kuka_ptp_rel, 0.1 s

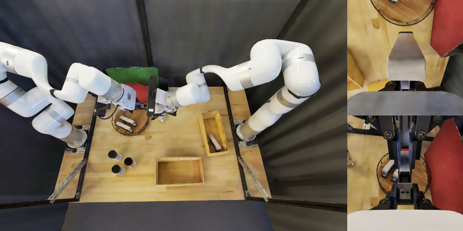R joints 129 0 -138 50 -42 6 31, 64 54 278, 18 69 -70, 98 -7 18, 23. L joints -40 -33 36 47 34 56 166, 60 100 313, 14 -36 -92, 98 -6 18, 12. Camera -328 -60 1002, 43 -1 -90, -4 -100 0

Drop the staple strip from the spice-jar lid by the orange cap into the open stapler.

R: GRIP(0.0)
L: GRIP(26.7)
